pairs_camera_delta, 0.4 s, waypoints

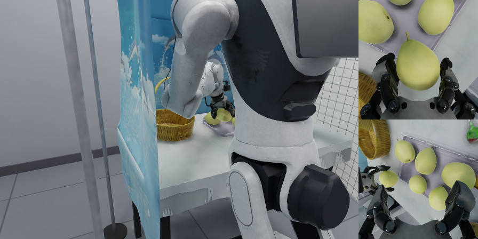R 325 -131 1349, -59 79 17, 62 30 73, 120. L 225 -19 1218, 38 71 59, 84 0 -54, 82. Camera 507, 0 -94 -35

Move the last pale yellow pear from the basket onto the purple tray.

R: position x=-2 y=-3 z=-1 rotation rx=+0.2 ry=-0.4 rz=+0.1 grip=+1 | L: position x=+9 y=+22 z=+19 rotation rx=+0.3 ry=+3.1 rz=+2.7 grip=-40
